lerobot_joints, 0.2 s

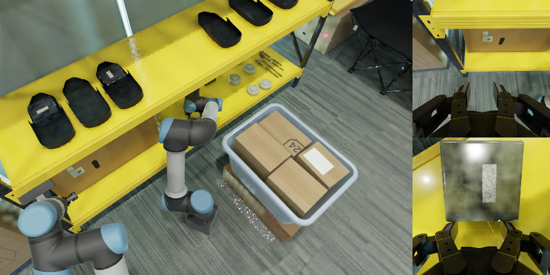R joints -255 -64 95 -118 -91 162, 282 -806 42, -3 5 -100, 84 55 0, 63. L joints -232 -108 66 -76 -79 -20, 370 72 618, 43 -24 -87, -49 -87 0, 35. Camera -183 142 1503, 19 -48 -86, -93 -38 0
{"right_j1.pos": -254.9, "right_j2.pos": -63.5, "right_j3.pos": 95.1, "right_j4.pos": -118.2, "right_j5.pos": -91.1, "right_j6.pos": 161.8, "right_grip.pos": 74, "left_j1.pos": -232.0, "left_j2.pos": -107.6, "left_j3.pos": 65.9, "left_j4.pos": -76.1, "left_j5.pos": -78.5, "left_j6.pos": -20.4, "left_grip.pos": 41}

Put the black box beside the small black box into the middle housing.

{"right_j1.pos": -254.7, "right_j2.pos": -66.5, "right_j3.pos": 99.0, "right_j4.pos": -119.5, "right_j5.pos": -91.1, "right_j6.pos": 152.5, "right_grip.pos": 74, "left_j1.pos": -232.0, "left_j2.pos": -107.6, "left_j3.pos": 65.9, "left_j4.pos": -76.1, "left_j5.pos": -78.5, "left_j6.pos": -20.4, "left_grip.pos": 42}
